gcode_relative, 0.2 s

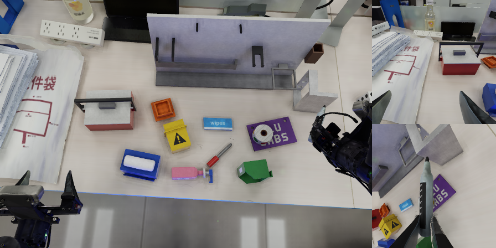R 354 -270 143, 58 24 -78, -38 -76 -52, 17. L 238 311 117, 96 5 -26, 6 -100 1, 88. Camera 162 13 759, 31 1 -95, 5 -100 1

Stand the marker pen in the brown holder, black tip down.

T1 G91 G1 X11.7 Y-6.9 Z26.2 A13.2 B4.2 C-12.5 S1.6
